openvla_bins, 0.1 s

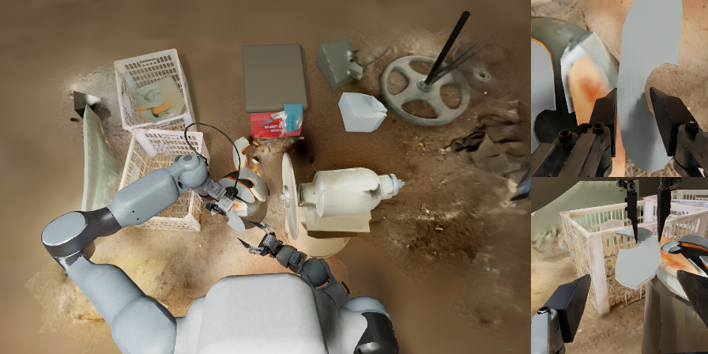R -78 197 1171, -84 -43 34, 53 -80 30, 73. L -145 129 1192, 26 50 82, -56 77 -29, 27. Camera 1442, 0 -35 -94

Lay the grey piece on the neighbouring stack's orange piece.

137 133 124 128 129 129 187 124 119 132 128 128 125 0
